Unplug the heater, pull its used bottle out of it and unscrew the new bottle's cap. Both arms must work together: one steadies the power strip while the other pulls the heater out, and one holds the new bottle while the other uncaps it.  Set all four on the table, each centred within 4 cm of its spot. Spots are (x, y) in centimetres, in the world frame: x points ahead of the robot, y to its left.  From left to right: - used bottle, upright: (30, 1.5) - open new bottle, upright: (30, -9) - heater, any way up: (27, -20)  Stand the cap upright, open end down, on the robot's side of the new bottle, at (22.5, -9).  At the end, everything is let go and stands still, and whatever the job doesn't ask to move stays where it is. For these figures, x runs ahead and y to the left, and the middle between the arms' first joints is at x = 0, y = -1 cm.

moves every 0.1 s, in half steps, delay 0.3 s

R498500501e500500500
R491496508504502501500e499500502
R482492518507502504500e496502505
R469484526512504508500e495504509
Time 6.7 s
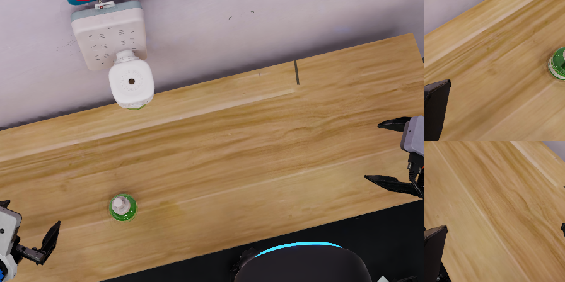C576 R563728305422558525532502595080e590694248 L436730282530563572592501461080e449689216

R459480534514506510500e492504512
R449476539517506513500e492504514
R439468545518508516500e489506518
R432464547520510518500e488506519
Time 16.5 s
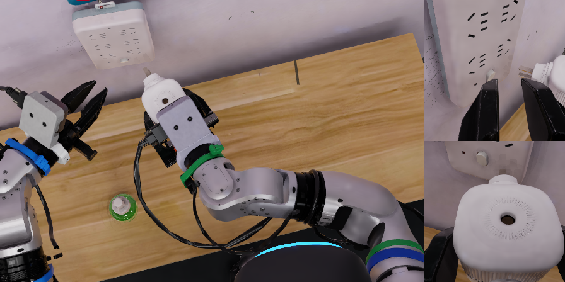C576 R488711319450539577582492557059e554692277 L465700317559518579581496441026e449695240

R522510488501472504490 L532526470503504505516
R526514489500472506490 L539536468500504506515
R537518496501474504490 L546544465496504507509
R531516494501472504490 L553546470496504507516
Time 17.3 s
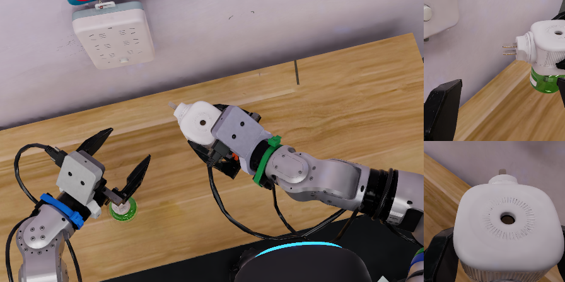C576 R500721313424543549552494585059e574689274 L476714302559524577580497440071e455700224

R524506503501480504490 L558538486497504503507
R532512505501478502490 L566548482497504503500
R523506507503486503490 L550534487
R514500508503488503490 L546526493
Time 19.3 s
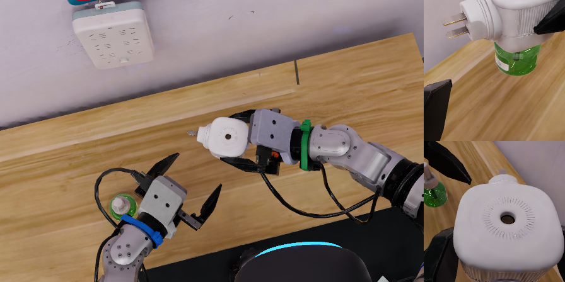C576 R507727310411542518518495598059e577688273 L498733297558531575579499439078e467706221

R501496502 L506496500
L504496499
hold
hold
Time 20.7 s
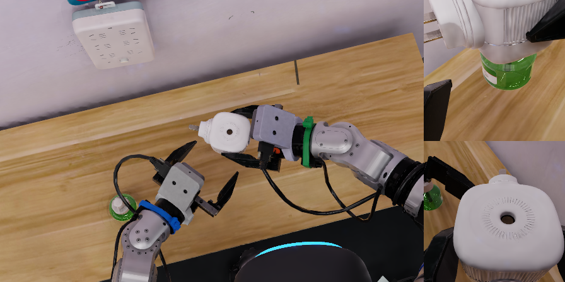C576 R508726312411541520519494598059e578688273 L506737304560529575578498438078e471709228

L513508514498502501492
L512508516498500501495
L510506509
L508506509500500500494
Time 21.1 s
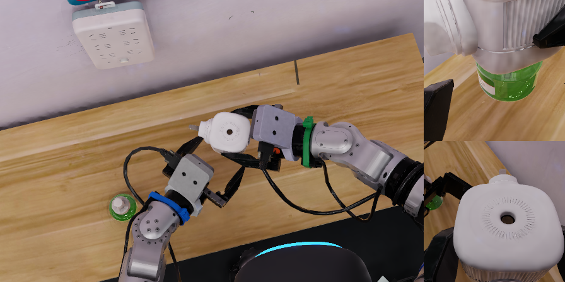C576 R508726312411541520519494598059e578688273 L508738307560530574578498437072e473710231

L509504511500502500494
L512504516
L511502514
L508504509
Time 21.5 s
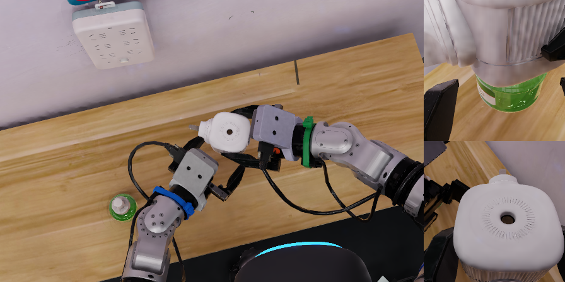C576 R508726312411541520519494598059e578688273 L510739309560530574578498438066e474710234

L503502503
hold
L503498503
hold
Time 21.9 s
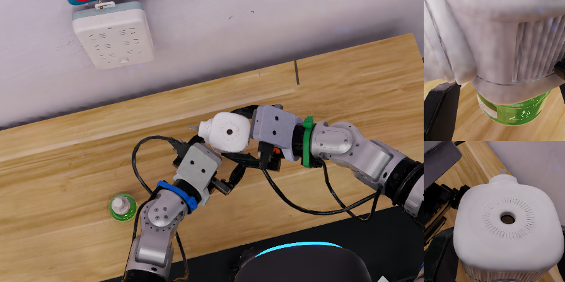C576 R508726312411541520519494598059e578688273 L511740310560531574578497437066e474710235

hold
hold
L500498500500500500464
L500498500500500500464
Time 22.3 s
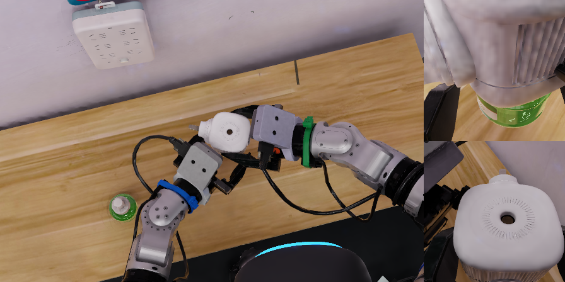C576 R508726312411541520519494598059e578688273 L511740310561530574578498437066e474710236

L500498500500500500477
L500500500500500500484
L500500500500500500484
L500500500500500500484
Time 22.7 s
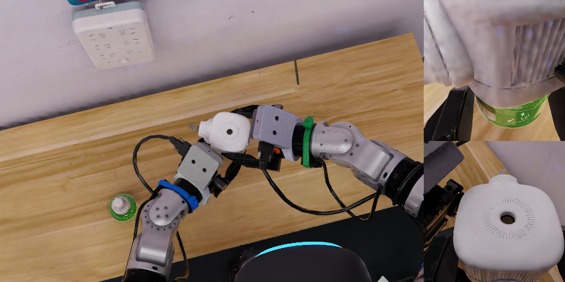C576 R508726312411541520519494598059e578687273 L511740310561531574578498437046e474710236

R498496499 L500506500
R498492499 L500510500
R498486499 L500518500
R498480499 L498526499
R498472499 L494536498
R496466499501500504490 L491546495494496505490
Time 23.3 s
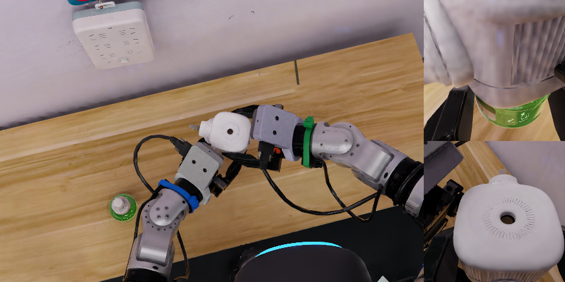C576 R508726312412542521520494598059e578687273 L512740311561528574577498436046e475710236

R506462500502506507490 L487554494492494506490
R516458503504512509490 L479562492488494507490
R534464504503522511490 L474566490485492508490
R558492507501532504490 L484536491494496505490
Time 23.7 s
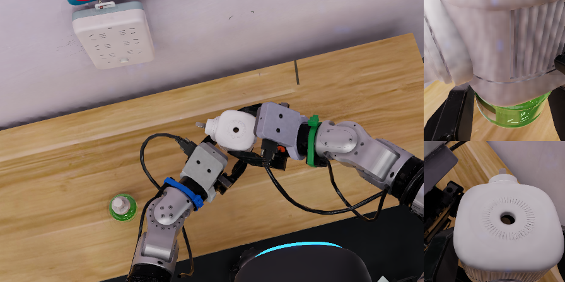C576 R511725312415546524524495597059e581685271 L515740312564521574575500434046e476710238

R571516500498540501490 L496512499502496501490
R567518499501542502490 L497512497499494502490
R564526496501544502490 L497510497498490501490
R564534494504544501490 L497510495498488501490
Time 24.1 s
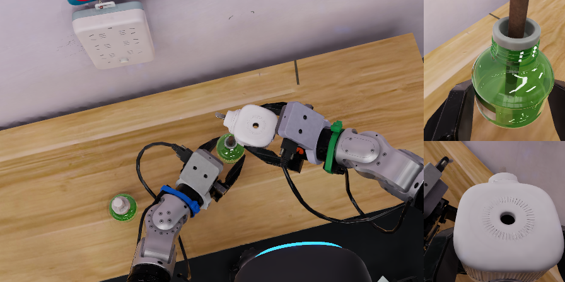C576 R521722313418542539540495591059e587683266 L511750310560531574578498438046e477710239

R563538491504544501490 L498510493498488501490
R565540492504544499490 L498508493498490501490
R567542491502544499490 L498508493498490501490
R570544489502544499490 L500508494496490501490
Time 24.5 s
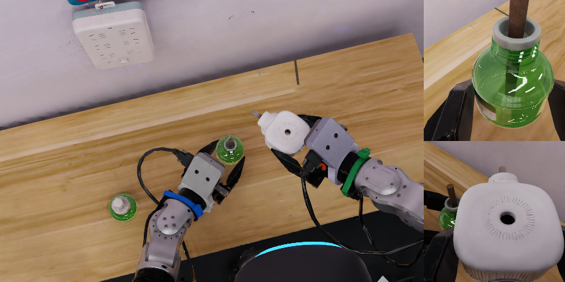C576 R533728311432542560564495576059e592684258 L511751309555532577582498443046e478711238

R570546487502544499490 L500510494495490503490
R568548487501544498490 L498510493497490503490
R570548487501544498490 L498510491497490503490
R571548485501544498490 L501510490498490501490
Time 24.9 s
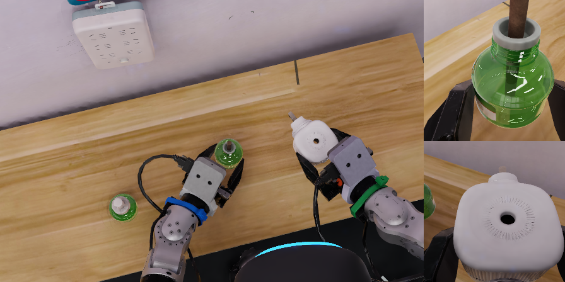C576 R545736309451541577583495555059e593687252 L510752308549534580586498449046e479711236

R547532489501528496490e494520479 L502506494498494501490e502500494
R545532488501526496490 L502508494498494501490
R552540486499530498490 L502510492498494501490
R541536483499524498490e489520482 L500508494498494499490e499500498
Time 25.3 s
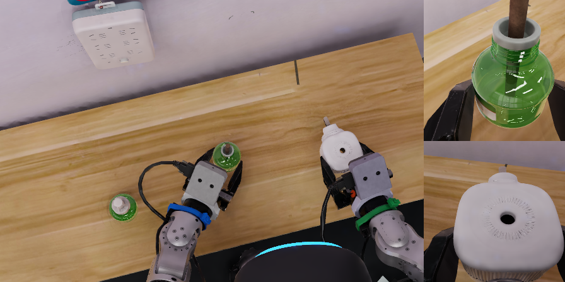C576 R556743307473541587594494532059e592692247 L510754307543536583589499454046e481711234

R536538485499520498490 L504514493498496499490
R529544486499516498490 L504520493
R523540484497512497490 L499520496
R517524486495504494490e494508492 L501510496e499500504
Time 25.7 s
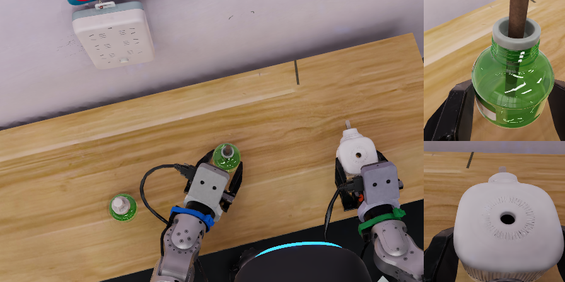C576 R562747307486539591598494518059e590696244 L510755307541536584590499456046e481711234

R506528485495502496490 L501514496499498498490
R500528485e491512495 L503512497e497500510
R502534486 L501520496
R504532487 L504518495
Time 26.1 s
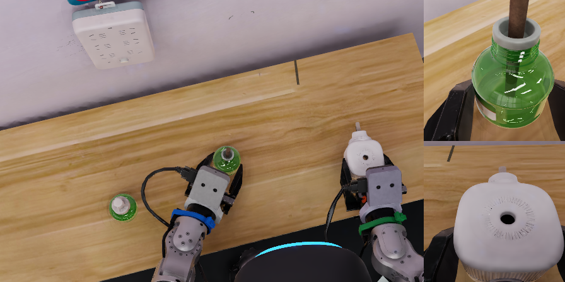C576 R565751307492539592599494511058e587699243 L510757307540537584590499457046e481711235

R500530485 L499518496
R502528486 L501516496
R498520487e493508496 L501510498e502500509
R498522487 L501512496
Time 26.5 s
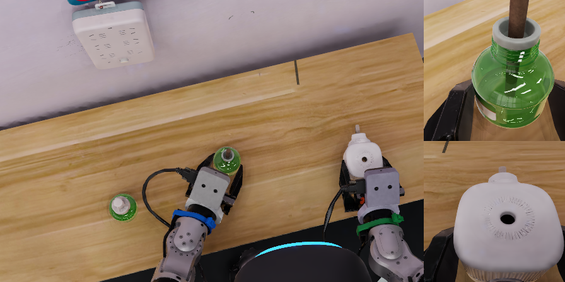C576 R566755306493540591599494510058e585701243 L510760306540537584591499458046e481711238

R498524487 L499514496
R498528485 L499516496
R500522487e490508497 L501512496e503498511
R500520487 L499512496
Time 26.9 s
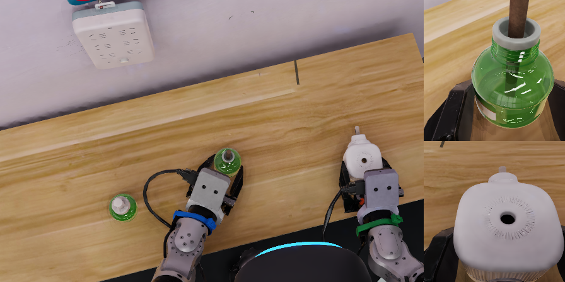C576 R566757306493540591599494510058e584702243 L510761307540537584591499458046e482711240

R498522487 L499512498
R496520486 L499512496
R498514487 L500508494
R498512487 L499506496
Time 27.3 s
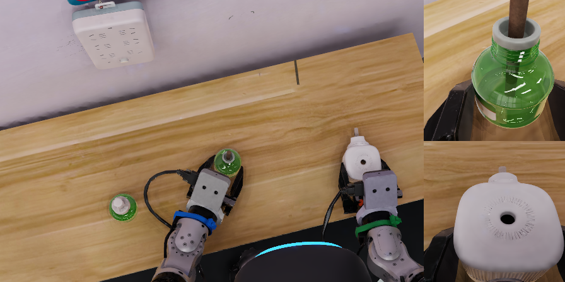C576 R566759306493540591599494511058e582704243 L510763307540537584591499458046e482711243

R496512486 L499506496
R496512486 L499506496
R496512486 L499504496
R498512487 L499504498
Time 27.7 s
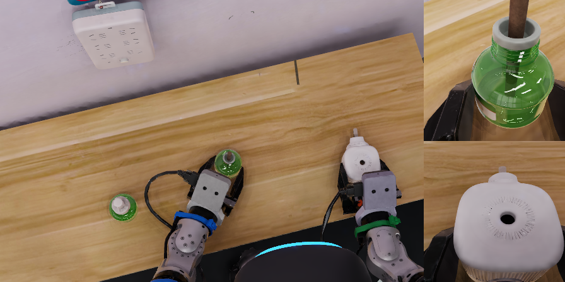C576 R566759306493539592599493511058e581704243 L510763306540536584590499457046e483710244

R498512487 L499504498
R497510489 L499504498
R498510491 L499504498
R498508491 L499504498
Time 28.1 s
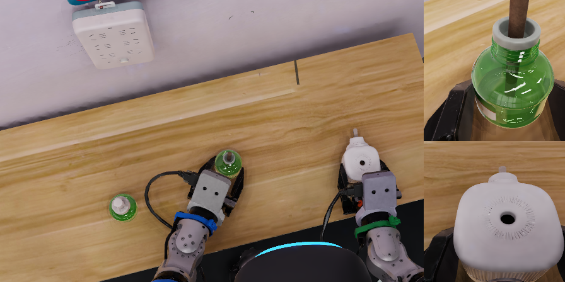C576 R566759306493539592599493511058e581704243 L510763306540536584591499458046e483710244

R498508493 L499504498
R498508493 L499504498
R499504496 L499504498
R499504496
R499504496
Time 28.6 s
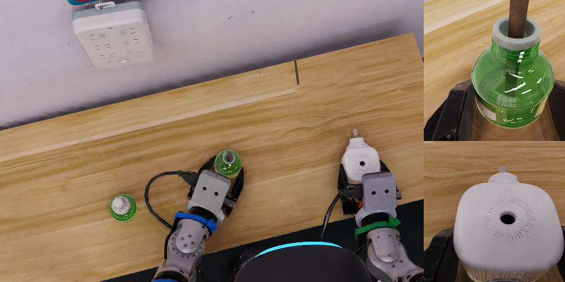C576 R566759306493539592599493511058e581704243 L510763306540536584591499458046e483710244

R499504496498500499522 L499502498498500501526
R499504498498500499522 L499502498498500501526
R498498499502500501516 L501494504502500499519
R498486514508500502500 L502488509
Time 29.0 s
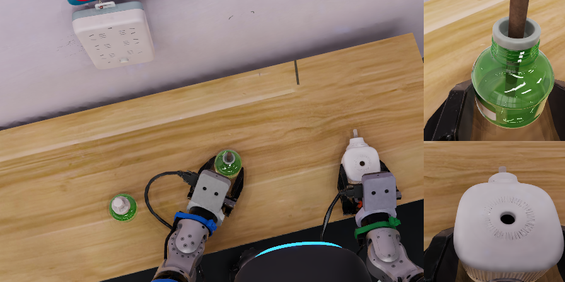C576 R566761305493541591599492512063e581704243 L510764306539538584591498458052e483710244

R499488512506500502500 L501492504
R502492509 L503494503
R503494505
R502484501 L494492492
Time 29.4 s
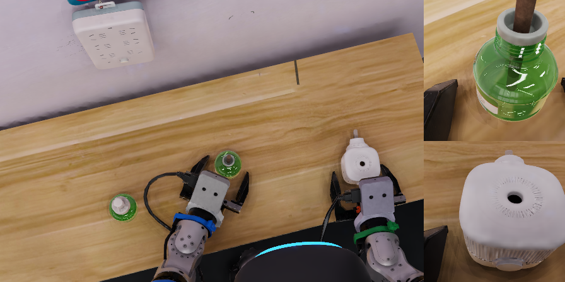C576 R565761304492542590599493512079e581704243 L510764306539537584591498458071e483710243

R503470497 L493482481
R501464490 L494472479
R494466486 L495468482
R489468486 L497466482
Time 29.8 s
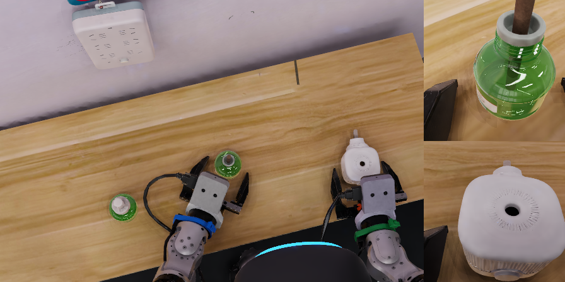C576 R566758305492540591599492512079e583703243 L508763304539538584591498459071e481711240

R491468487 L495468480
R491470489499492502500 L487466480500502500500
R490472493499488504500 L480462477499502502500
R486474498499482504500 L467452476495504503500
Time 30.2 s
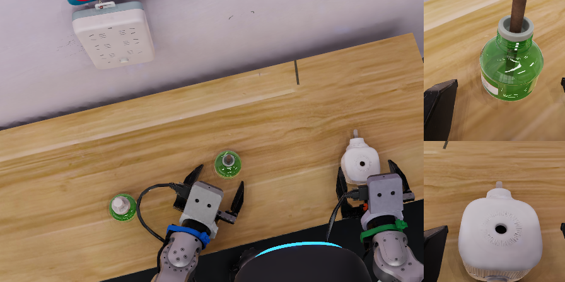C576 R566751304492540591599493512079e588698242 L507759300539538584591498459071e477710230

R484476499499478504500 L459444476493506502500
R485482502499476504500 L450440477491506504500
R486484506499474504500 L445440480491504504500
R488486507499478504500 L451448483491504502500
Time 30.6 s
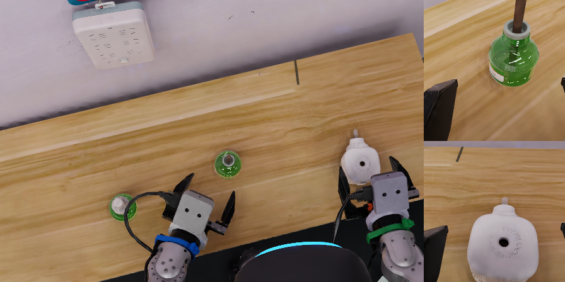C576 R565746304483539590598494521079e592694242 L501752294540542582590499456071e471707222

R490486505499480504500 L445454482491504502500
R492486506499480504500 L436460477491504504500
R494488507501482504500 L440468478490502505500
R494488507501480502500 L437474480490502505496
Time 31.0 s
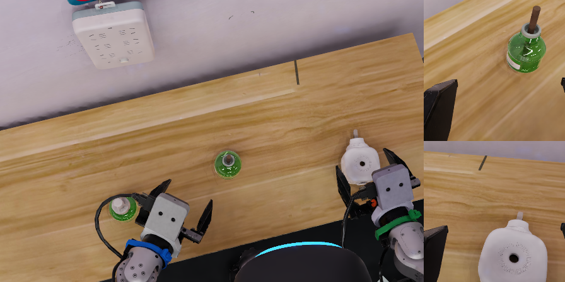C576 R562743305469539587594496535079e593690244 L492744290542547577588499453071e463702216

R495486509501480502500 L428480477490502505500
R495484509499482502500 L429484479492502506500
R497486510499482502500 L427488479493502504494
R497486510501482502500 L423494478494502507494
